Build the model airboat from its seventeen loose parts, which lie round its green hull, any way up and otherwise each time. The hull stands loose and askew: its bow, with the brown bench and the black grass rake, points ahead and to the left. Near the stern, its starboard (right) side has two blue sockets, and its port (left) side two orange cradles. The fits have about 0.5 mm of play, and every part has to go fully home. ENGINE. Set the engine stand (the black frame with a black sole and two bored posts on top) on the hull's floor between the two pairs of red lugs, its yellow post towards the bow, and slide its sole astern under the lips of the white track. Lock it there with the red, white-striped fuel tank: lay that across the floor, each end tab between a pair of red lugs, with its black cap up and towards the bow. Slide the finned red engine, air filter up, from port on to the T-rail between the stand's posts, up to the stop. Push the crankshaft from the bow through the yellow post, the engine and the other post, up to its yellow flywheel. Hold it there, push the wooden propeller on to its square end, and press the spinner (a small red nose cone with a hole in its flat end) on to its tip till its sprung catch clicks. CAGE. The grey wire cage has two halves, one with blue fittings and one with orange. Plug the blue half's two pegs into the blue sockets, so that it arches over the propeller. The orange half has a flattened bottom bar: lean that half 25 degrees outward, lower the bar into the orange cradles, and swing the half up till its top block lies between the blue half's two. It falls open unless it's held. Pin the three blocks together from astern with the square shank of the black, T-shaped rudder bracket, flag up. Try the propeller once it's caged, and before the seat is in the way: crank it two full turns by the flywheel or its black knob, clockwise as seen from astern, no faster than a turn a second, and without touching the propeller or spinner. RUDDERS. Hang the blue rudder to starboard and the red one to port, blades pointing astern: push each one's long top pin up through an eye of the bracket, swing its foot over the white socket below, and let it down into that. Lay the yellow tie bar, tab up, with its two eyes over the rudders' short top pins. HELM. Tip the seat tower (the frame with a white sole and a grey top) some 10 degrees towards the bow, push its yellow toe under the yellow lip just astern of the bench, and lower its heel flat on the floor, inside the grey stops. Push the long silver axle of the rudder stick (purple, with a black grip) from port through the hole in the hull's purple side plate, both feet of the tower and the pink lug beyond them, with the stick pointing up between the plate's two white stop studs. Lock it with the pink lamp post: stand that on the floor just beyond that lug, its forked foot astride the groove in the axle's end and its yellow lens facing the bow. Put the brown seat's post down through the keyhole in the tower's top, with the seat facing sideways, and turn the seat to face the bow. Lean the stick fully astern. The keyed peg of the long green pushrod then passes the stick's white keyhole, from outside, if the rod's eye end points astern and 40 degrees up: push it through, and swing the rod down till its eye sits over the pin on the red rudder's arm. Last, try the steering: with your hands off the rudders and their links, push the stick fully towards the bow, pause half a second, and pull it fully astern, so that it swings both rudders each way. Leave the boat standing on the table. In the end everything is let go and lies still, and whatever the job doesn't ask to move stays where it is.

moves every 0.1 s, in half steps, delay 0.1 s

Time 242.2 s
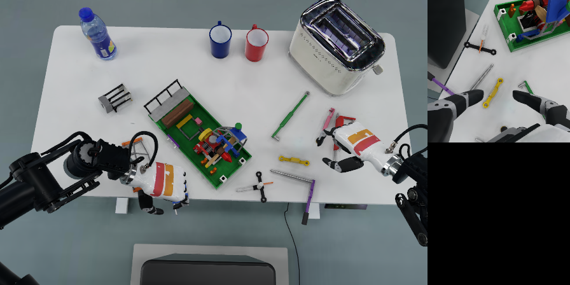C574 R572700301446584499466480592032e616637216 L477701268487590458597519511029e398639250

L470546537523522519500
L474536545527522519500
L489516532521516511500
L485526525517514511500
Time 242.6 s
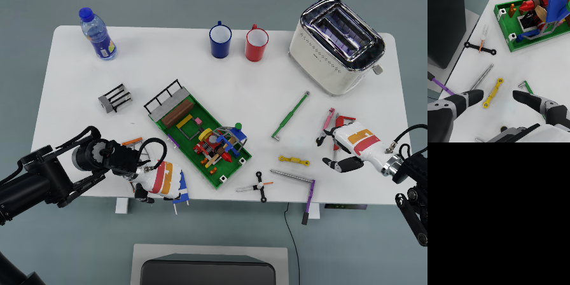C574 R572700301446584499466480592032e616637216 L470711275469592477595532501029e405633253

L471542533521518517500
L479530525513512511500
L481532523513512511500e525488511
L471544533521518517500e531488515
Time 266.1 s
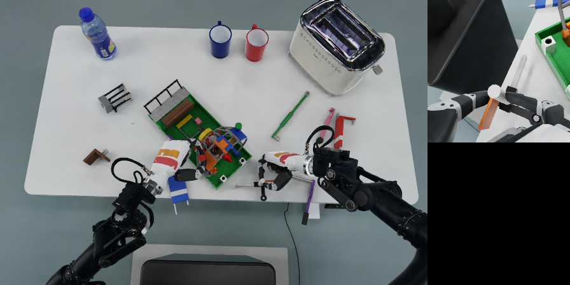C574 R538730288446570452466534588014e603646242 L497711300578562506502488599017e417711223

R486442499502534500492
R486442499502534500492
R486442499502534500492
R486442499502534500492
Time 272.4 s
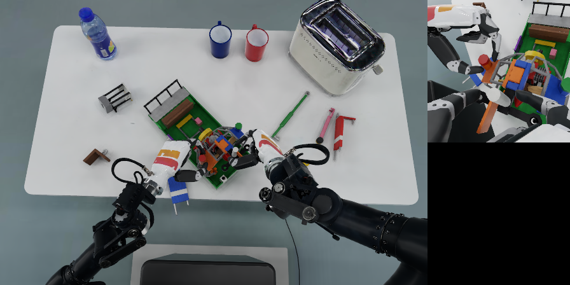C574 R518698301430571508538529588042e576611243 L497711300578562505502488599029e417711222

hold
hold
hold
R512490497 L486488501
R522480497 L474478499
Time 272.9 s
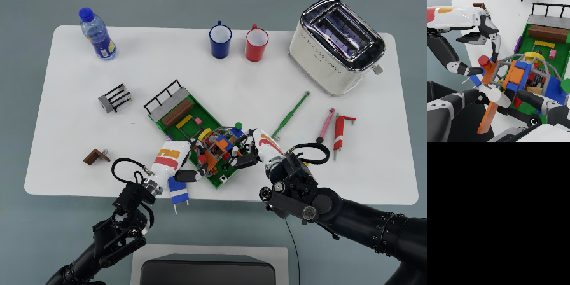C574 R518697302429570508538529588042e577611242 L496710300578562505502489599029e416710222

R528472497 L464484500498500500500
R530470497 L460494500494500500500e487498485
R538466498506490498500 L460526504486498499500e493502480
R544464500512484495500 L468556505478500495500
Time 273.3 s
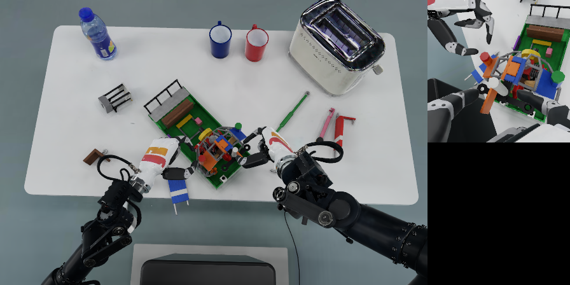C574 R523693301430571507537528589042e581608237 L490708301579561504502491600029e414710221

R548462500512484495500 L468572509474500495500
R552470500514480493500 L463570514472496495496
R558480501518476493500 L461568514468494495500
R544490498512484495500 L468548509476496497500
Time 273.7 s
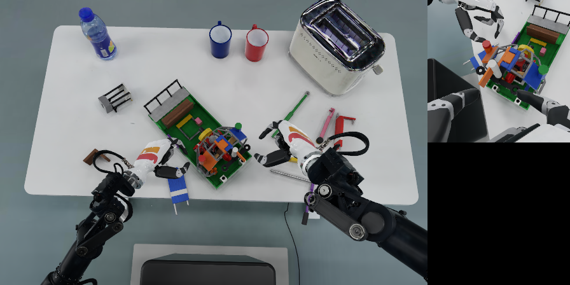C574 R535686301433574503522515596042e590607228 L483723303582556492501514599029e412709219

R548498498512482495500 L472528509478488495500
R558502499518474493500 L470520509474482491500e512506499
R574510501518474491500 L476510507472478489500
R572512501518474491500 L482500505474474489500
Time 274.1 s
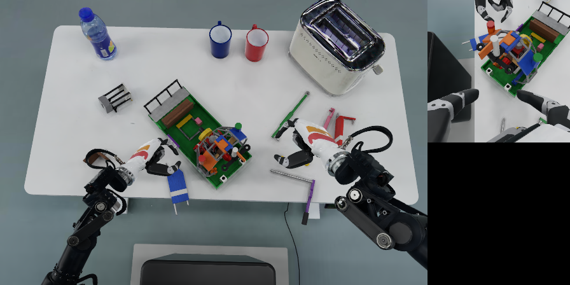C574 R545686301437578500505503600042e598611222 L478728304587548491491533594029e409705222

R574516501518474493500e547540476 L479492515478474495500
R574518501520474493500e543542480 L456486536480470501500e412370586
R574528503518476493500 L468480549482472499500e459398578
R570534501516474491500 L486478551482474495500
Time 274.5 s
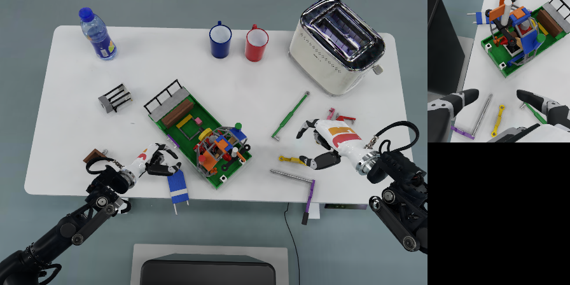C574 R559689301442581499484489598042e606617219 L476730305591541498478553582029e397690234

R548526500510486494500 L496482536492484496500
R542536500508488496500 L505488530492488496500
R544548498512482495500 L511502526484486495500e514468541
R550558498510484494500e515542521 L513494533486486495500
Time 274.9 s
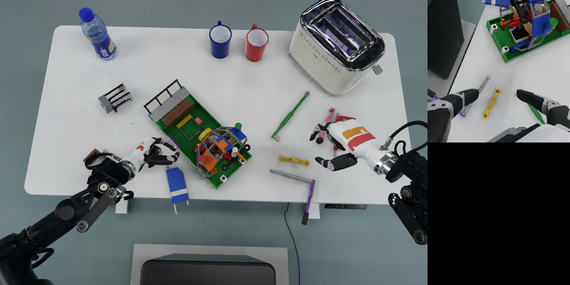C574 R567694301444583499472482594042e608621220 L476729309592538503472562573029e397683241

R528536499504492496500e514532507 L520492543484484491500
R510514500 L528502543475480489500
L532502547474478489500e546468556
L534496553475478489500
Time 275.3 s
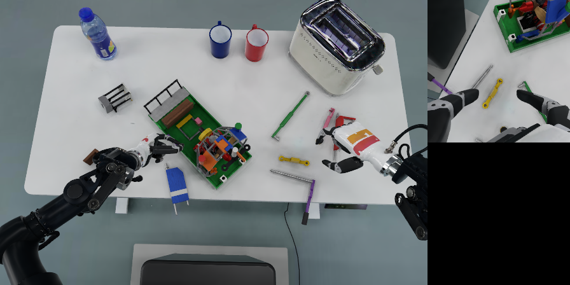C574 R572700301446584499467480592042e610626222 L479731316594533510467575557029e403678250

L524490537490488492500
L521494527490490494500
Re510512492 L519504525484486493500e533480527
Re510514490 L521500531486486493500
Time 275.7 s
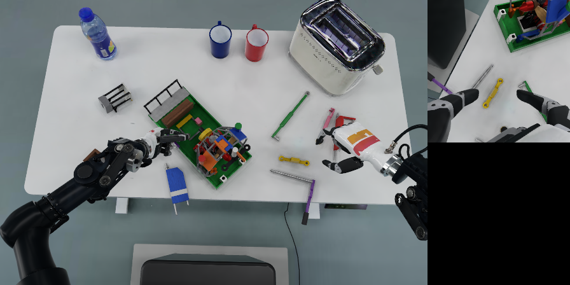C574 R572700301447585499466480592042e610626222 L483732322594530516466584542029e410674257

L515494523494494496500
L513498513494496496500
L511502514492494496500e521480517
L511502514492494498500e523476517
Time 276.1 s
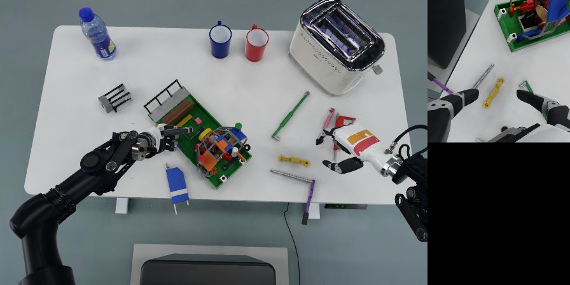C574 R572700301446584499467480592042e611628221 L486734326594528520467589532029e415672260

L511490520496494498500
L511494516496494496500
Re508512492 L508502510494496496500
Re508512492 L510502510494496496500e521480513
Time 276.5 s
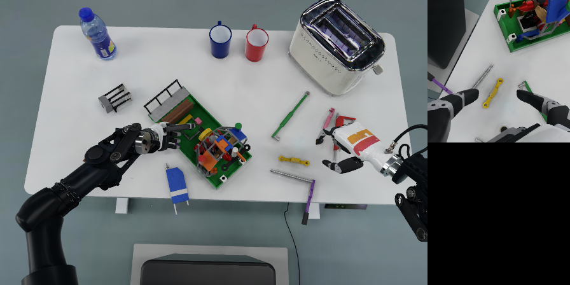C574 R572700301447585499466480592042e611628221 L487733329594527523467591527029e419669263

L508500508494496498500e519474513
L507486512
L504492506
hold
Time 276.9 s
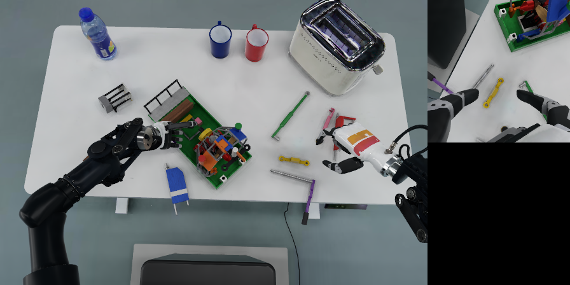C574 R572700301446584499467480592042e612629220 L488733330593526524468592524029e421667264

hold
hold
hold
hold
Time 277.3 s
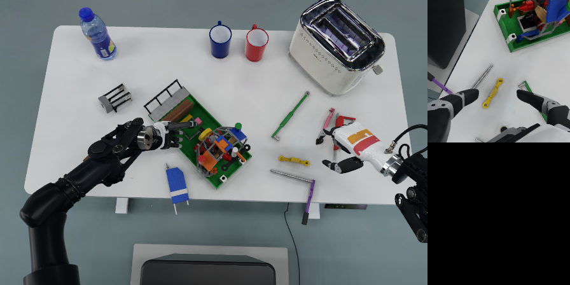C574 R572700301446584499467480592042e612629220 L488733330593526524468591524029e421667264

L510502496502502500500
L520502491504502498500
L524504489
L516506489502502498500e506486506
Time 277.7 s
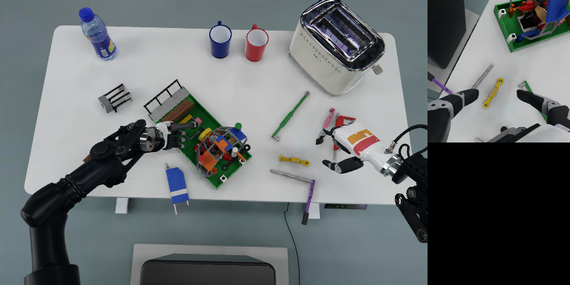C574 R572700301446584499467480592042e612629220 L491733329594525524469591526029e422667264

L514504493e508480508
L512492499
L514494497
L512502493
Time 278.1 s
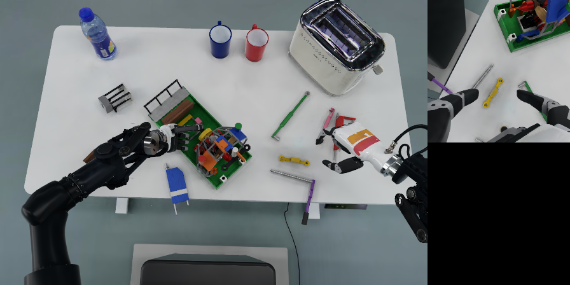C574 R572700301446584499467480592042e612629220 L493734328594524523470591527029e423665265

L512502495
L510502496e512482507
L506502498e510480506
L506488504
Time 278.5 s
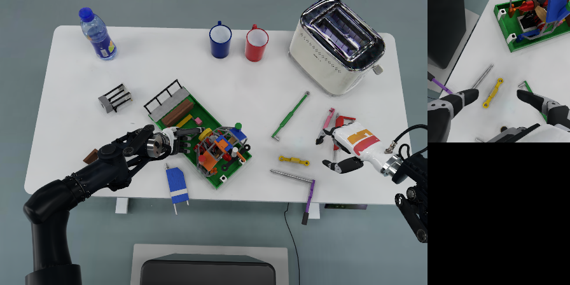C574 R572700301446584499467480592042e612629220 L494735326594525523469591526029e424664265

L504494502502500500472
L500500500500500500472
L500500500500500500492
L500500500500500500492
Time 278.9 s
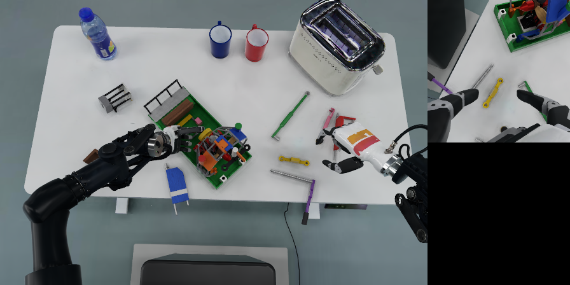C574 R572700301446584499467480592042e612629220 L495734326594524523470591527012e425663266

L500500500500500500492
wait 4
L498502498
L496502496
L492502494
L488500493
L486496491e490478500
L483492489e488472501
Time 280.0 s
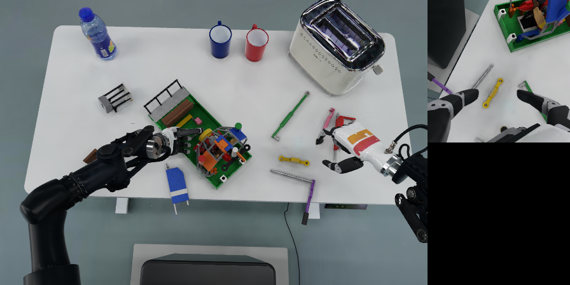C574 R572700301446584499467480592042e612629220 L494734325594524523470592527012e423662265

L488484493
L490482494
L494480498
L496478500
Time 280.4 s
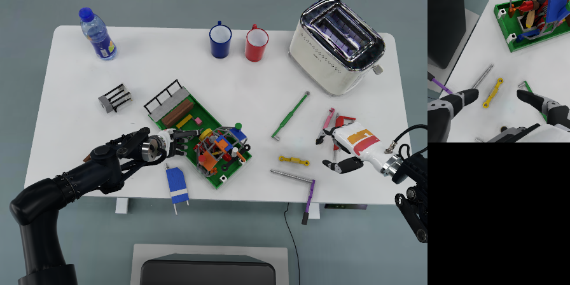C574 R572700301446584499467480592042e612629220 L492731323594525523469591527012e421658265

L500478504
L504478508e510472504
L509480512e518474505
L517478517
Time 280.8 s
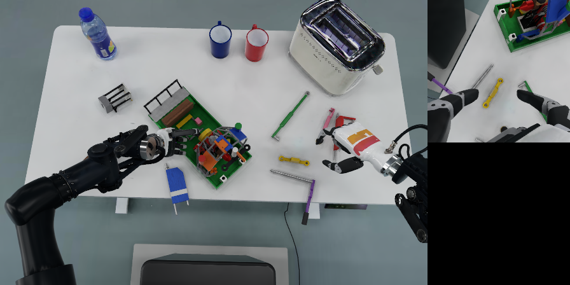C574 R572700301446584499467480592042e612629220 L492728324594525523469591526012e422655266

L519488515
L517498513
L517504511
L517508511e528498507
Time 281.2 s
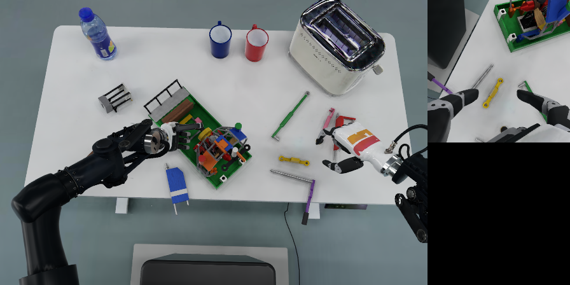C574 R572700301446584499467480592043e612629220 L495727327594525524469591527012e426654267

L512514507e526500505
L512512507
L508518504
L504522500
